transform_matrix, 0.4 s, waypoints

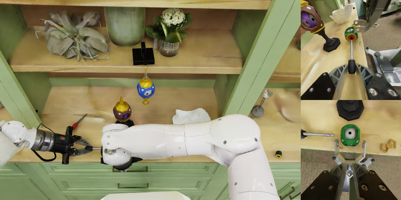R 397 74 48, 26 0 -97, 6 -100 2, 14. L 480 228 34, 17 -76 -63, -97 0 -26, 17. Camera 2 2 909, 65 -4 -76, -3 -100 2
right matrix: 0.964 0.060 0.258 0.397 0.062 -0.998 -0.001 0.074 0.257 0.018 -0.966 0.048; gripper: 0.014
left matrix: -0.195 -0.967 0.165 0.480 -0.650 0.001 -0.760 0.228 0.735 -0.255 -0.629 0.034; gripper: 0.017

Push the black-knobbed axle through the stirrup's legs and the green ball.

right matrix: 0.965 0.044 0.258 0.401 0.044 -0.999 0.005 0.077 0.258 0.006 -0.966 0.047; gripper: 0.000
left matrix: -0.209 -0.965 0.156 0.481 -0.641 0.015 -0.767 0.225 0.738 -0.260 -0.622 0.035; gripper: 0.003
